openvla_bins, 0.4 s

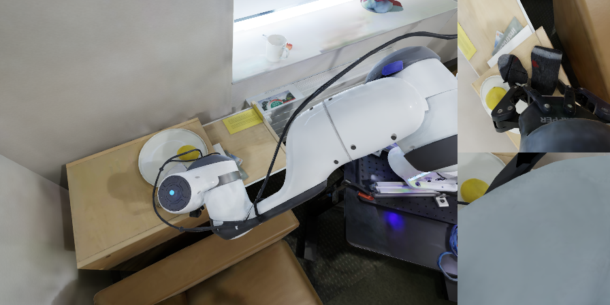R -94 145 742, 4 20 98, -11 97 -19, 69. Camera 736, 1 -49 -87

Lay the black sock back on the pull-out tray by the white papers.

128 128 128 128 128 128 71
